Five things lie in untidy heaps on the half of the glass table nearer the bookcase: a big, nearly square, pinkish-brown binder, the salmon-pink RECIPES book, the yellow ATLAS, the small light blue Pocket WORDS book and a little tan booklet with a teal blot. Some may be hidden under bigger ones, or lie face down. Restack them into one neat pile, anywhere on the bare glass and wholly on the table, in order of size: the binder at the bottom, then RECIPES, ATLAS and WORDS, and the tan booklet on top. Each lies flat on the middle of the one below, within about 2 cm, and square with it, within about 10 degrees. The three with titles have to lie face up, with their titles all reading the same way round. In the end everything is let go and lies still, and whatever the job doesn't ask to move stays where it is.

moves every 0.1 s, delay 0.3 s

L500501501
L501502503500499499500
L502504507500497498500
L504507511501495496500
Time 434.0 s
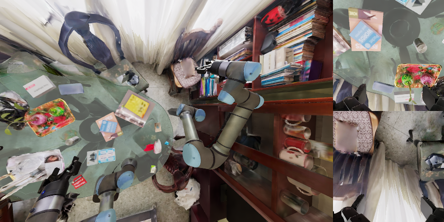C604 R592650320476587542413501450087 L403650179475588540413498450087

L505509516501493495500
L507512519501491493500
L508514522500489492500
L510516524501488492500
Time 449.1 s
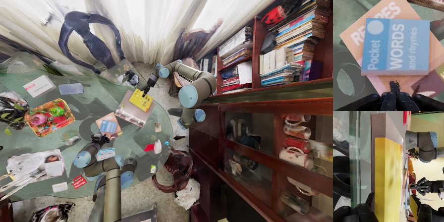C604 R499740273452527416487404477051 L417737186504598517598500478000

R500500500501500500480
R500500500501500500480
R500499500500500500480
hold
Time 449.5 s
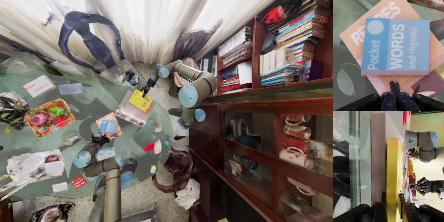C604 R499741273452527417486404476020 L417737186504598517598500478000

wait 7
R500479500
R500459500
R500439500498501496490
R500436500496502493485
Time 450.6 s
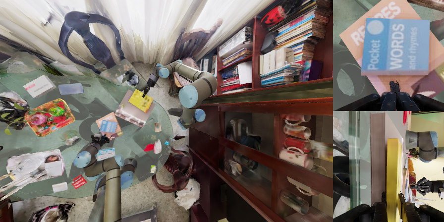C604 R499740273452527417486404476019 L417737186504598517598500478000

R500433500492504487485
R500433500490506483485
R500457500481511467490
R499481500474515455490
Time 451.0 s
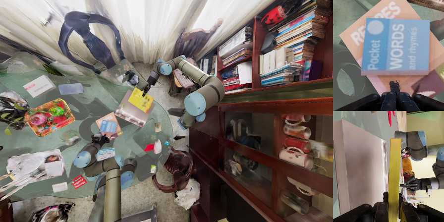C604 R499716273452527416479404481015 L417737186504598517598500478000

R499501500468518446490
R499501499468518445490
R500501500468518445490
R500501500468518445490
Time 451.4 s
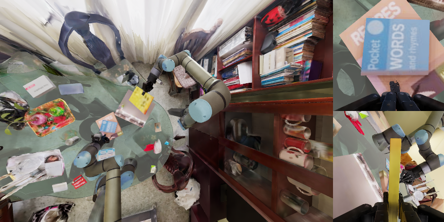C604 R499705273452527417441420508015 L417737186504598517598500478000

R500501500469518445490
R500501500469518445490
R500501500468518445490
R500500500468519446490
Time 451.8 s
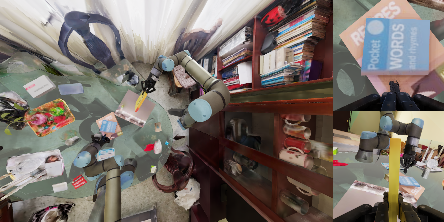C604 R499705273452527417412486546015 L417737186504598517598500478000

R499500500468519445490
R500501500469518445490
R500500500468518445490
R500500500468518446490
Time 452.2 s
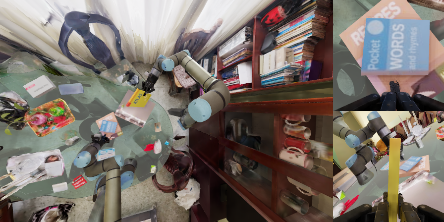C604 R499705273452528417449568552015 L417737186504598517598500478000

R499501500479512465490
R499501500491505485490
R500501500
hold
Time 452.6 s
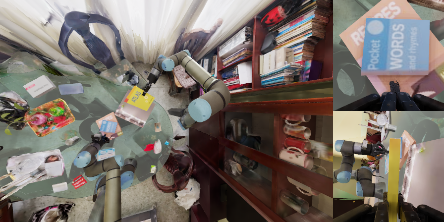C604 R499705273452528416514596524015 L417737186504598517598500478000

hold
R494503503
R478507512501500499490
R454515522
R431523529502501498490
R413531529
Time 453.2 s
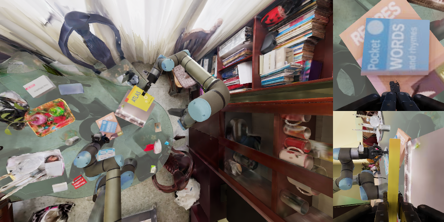C604 R498706274453528417514596524015 L417737186504598517598500478000

R401536524501501499490
R394541514
R395543502
R404542491499499500490
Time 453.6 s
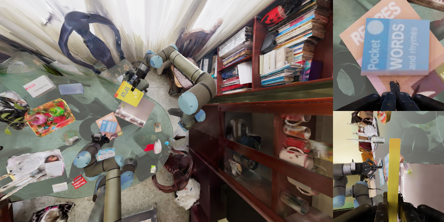C604 R472714284452531418516595526015 L417737186504598517598500478000

R418538484
R438531482499499501490
R461520486
R483509493
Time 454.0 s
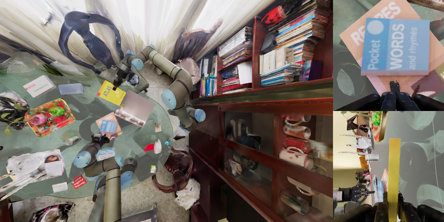C604 R436729284453531417515595527015 L417737186504598517598500478000

R496503498
hold
hold
hold
